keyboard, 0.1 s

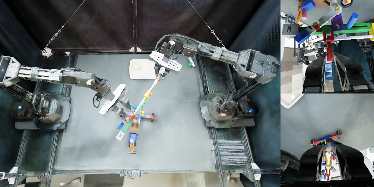R 106 751 435, -14 98 -17, 84 3 -54, 14. L -30 722 232, 62 70 -35, 54 -7 84, 12. Camera 974, 1 91 42, 100 -2 0

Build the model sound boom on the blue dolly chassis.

R> a1 s2 x14 L> x12
